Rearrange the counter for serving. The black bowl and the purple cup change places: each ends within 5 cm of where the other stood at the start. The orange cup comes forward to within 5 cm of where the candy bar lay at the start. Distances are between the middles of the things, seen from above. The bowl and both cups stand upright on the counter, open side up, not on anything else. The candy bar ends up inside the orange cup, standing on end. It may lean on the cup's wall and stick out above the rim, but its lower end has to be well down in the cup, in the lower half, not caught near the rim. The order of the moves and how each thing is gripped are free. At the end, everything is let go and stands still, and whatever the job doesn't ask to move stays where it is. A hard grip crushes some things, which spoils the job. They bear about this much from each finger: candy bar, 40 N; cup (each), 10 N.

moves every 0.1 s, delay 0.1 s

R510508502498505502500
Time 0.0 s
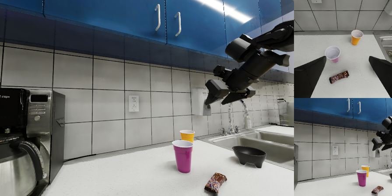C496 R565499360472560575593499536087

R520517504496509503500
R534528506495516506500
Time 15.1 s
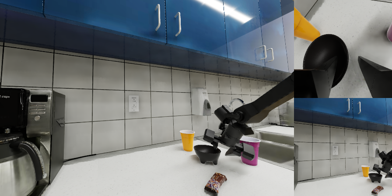C496 R587559392502576565583535457042

R500502503
hold
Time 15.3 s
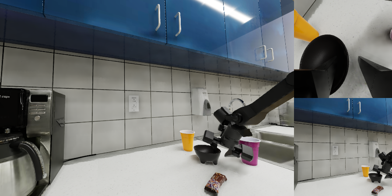C496 R588560393502576565583535457042

hold
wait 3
R500499500500500500463
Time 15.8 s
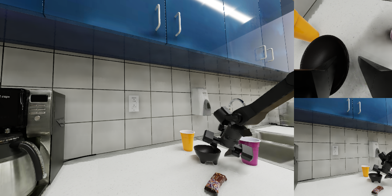C496 R587560393502576565583535457042

R500499500500500500463
R500500500500500500478
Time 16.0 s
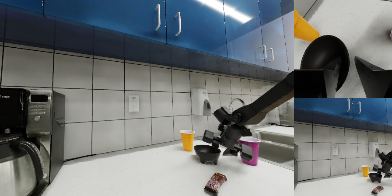C496 R587560394502576565583535457018

hold
hold
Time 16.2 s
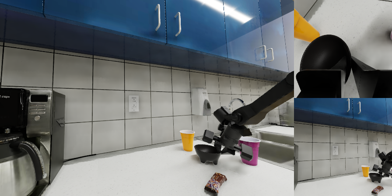C496 R587560394501576565583535457007

hold
hold
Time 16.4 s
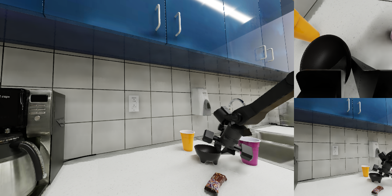C496 R587560394501576565583535457007

R500489499
R500478499
R500482500
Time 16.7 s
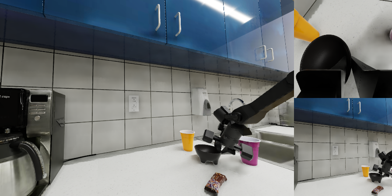C496 R587557393502577564583534457007

R500491501
R500499501
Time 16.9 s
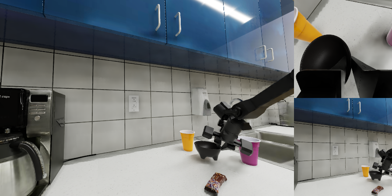C496 R587555393501576565583535457007

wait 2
R499498501
R499498501
hold
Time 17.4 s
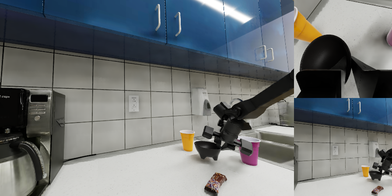C496 R587555393502576565583535457007

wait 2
R488501496500496500500
R476500492500492500500
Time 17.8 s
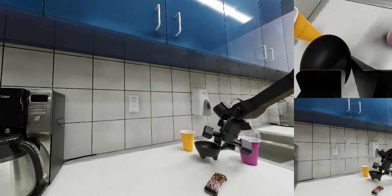C496 R587555393501576565583535457007

R457501486500486500500
R447500483500482500500
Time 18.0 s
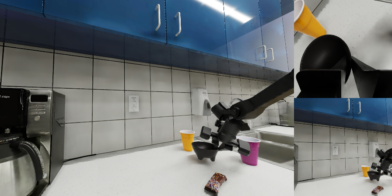C496 R581555391497576565586535463007

R441501480500479500500
R440501480501479500500
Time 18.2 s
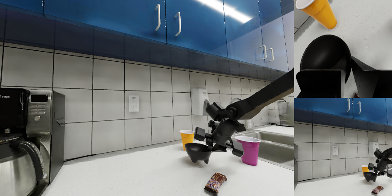C496 R570555388488576564590535475007

R451507484500483500500
R463511488500487500500
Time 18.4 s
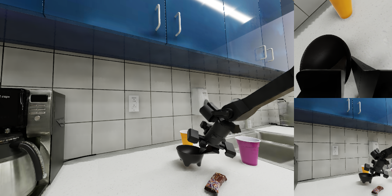C496 R558555384479576562593535488007

R482513494500494500500
R494514498
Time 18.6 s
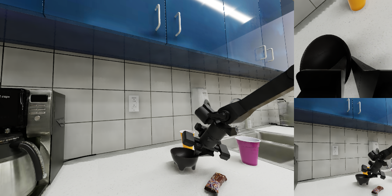C496 R552557382474576560593535495007

R500508500
R500503500
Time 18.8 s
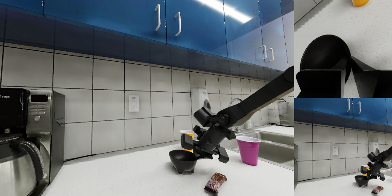C496 R551560382474576560593535497007

hold
hold
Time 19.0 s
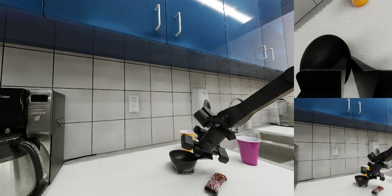C496 R551560382474575560593536496007

hold
R501500500500500500540
R501500499500500500540
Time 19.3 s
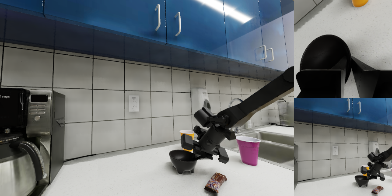C496 R551560382474576560593536496012

R504491492500500500540
R507482485499500500540
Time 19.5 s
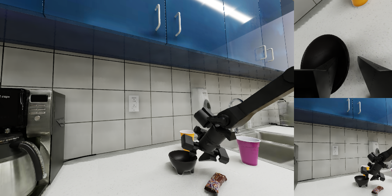C496 R551560381474576560593535496047

R514479477488507501531
R519481472478514503515
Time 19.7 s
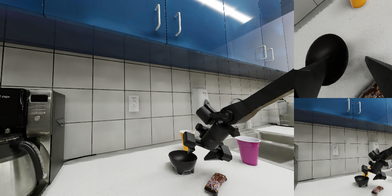C496 R553556378474577558593535494079

R522490472469522503500
R521498476465525502500
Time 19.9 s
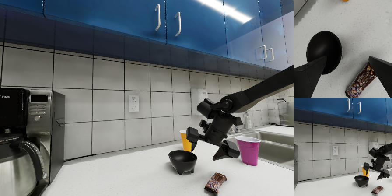C496 R557552372480586546591534477086

R521501479465527500500
R520501480467528499500
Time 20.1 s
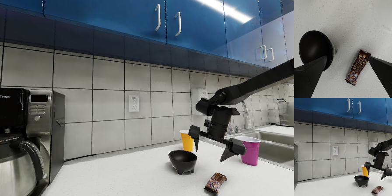C496 R561552368486595527584526453086

R516501483474524498500
R513500486479519497500
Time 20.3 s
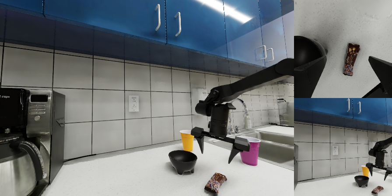C496 R565552364491599508573512433086

R506499493489509498500
R502499498497503500500
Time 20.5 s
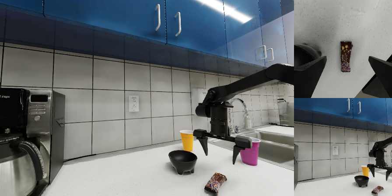C496 R568553361493600496566502424086

hold
hold
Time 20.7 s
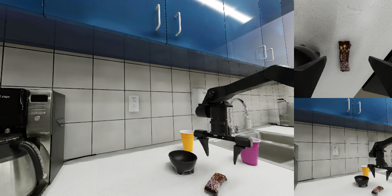C496 R568553361493600495565501424086

hold
hold
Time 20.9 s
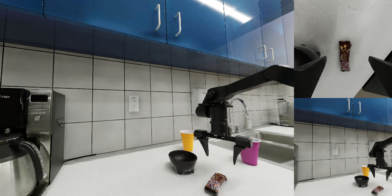C496 R568553361493600496565501424086

R498513504497498503474
R497527508494495506474
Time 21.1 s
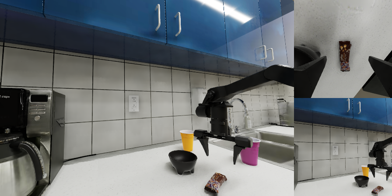C496 R568553362492600495565501424079

R497534505493496507488
R497532501494499507509
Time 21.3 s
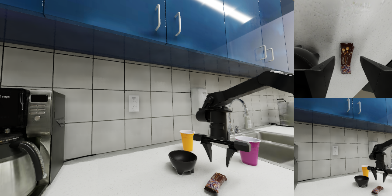C496 R567559363488599490567501426057

R497525499495500505500
R498521499496500504500
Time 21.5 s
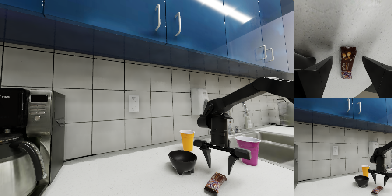C496 R567565363483598486567501426060

R499511499498500502500
R499504500
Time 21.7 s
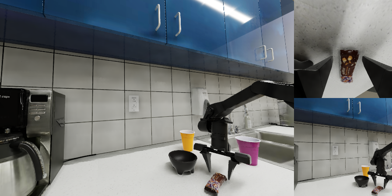C496 R566569363481597484567501426060

hold
hold
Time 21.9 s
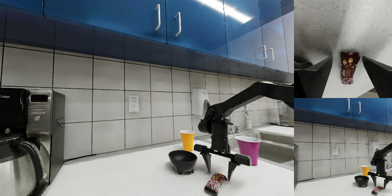C496 R566569363481597484567501426060

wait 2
R500500500500500501465
R500500500500500500465
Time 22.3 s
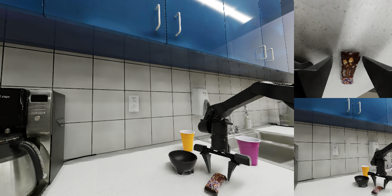C496 R566569363481597484567501426053

R500500499500500500479
hold
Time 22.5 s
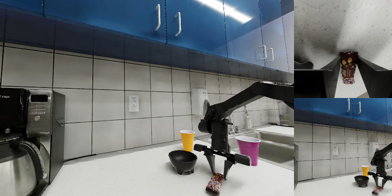C496 R566569363480597484567502426029

hold
hold
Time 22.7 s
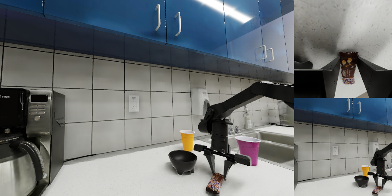C496 R566569363480597484567501426029

R501491500501500498506
R501484500503500497500
R500480501504500497500
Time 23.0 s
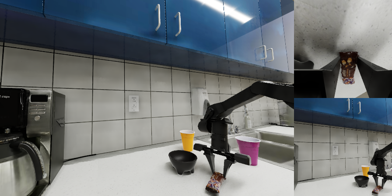C496 R566567363481597485567501426029

R499482500503500497500
R500489500
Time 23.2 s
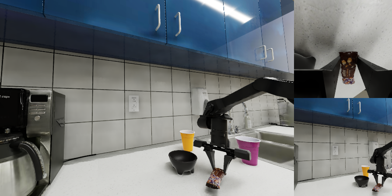C496 R566564363484598487568502426029

R500496500
hold
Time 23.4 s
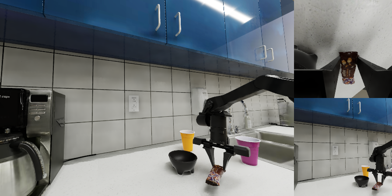C496 R566562363485598488568501426029

hold
hold
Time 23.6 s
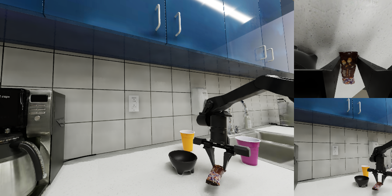C496 R566561363485598488568501426029

hold
R501490511507496501500
R502480523513493502500
R504466537522487501500
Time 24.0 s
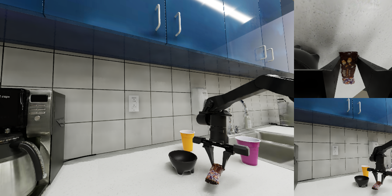C496 R566559365484598492570506428029

R505458546527484500500
R505453551530482499500
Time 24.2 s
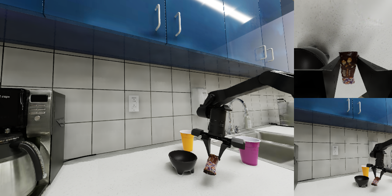C496 R567553373484598507576517437029

R505452552530483497500
R505453552530484495500
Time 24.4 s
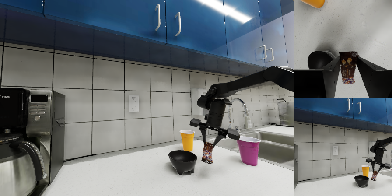C496 R568543384482595525583528452029

R503455551530484493500
R502465542525487493500
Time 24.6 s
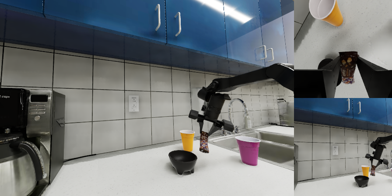C496 R569534394482589542589534468029

R502472533520490494500
R501486517510495496500
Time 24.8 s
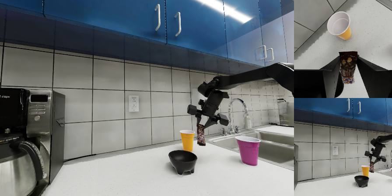C496 R569528403481582555592534482029

R500496505503499499500
hold
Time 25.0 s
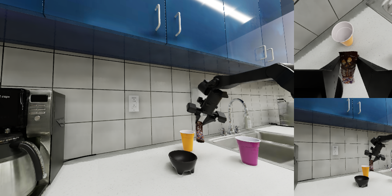C496 R570525406481578559594533487029

hold
hold
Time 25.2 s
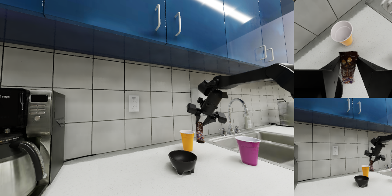C496 R570526406481579559594533486029

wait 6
R498490511507497497500
R495480522513494495500
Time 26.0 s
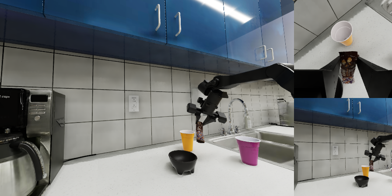C496 R570525406481578560594533487029

R491469537523490491500
R489465546529488488500
